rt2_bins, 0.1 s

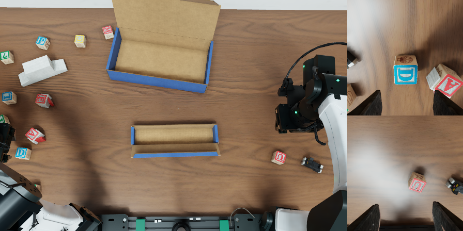R 260 -281 164, 0 0 -100, 3 -100 0, 49. L 214 486 87, 2 1 -100, 100 -8 1, 48. Camera 40 41 903, 32 -2 -95, 0 -100 2

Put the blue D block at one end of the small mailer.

0 128 128 128 128 128 128 118 128 128 128 128 128 128 126
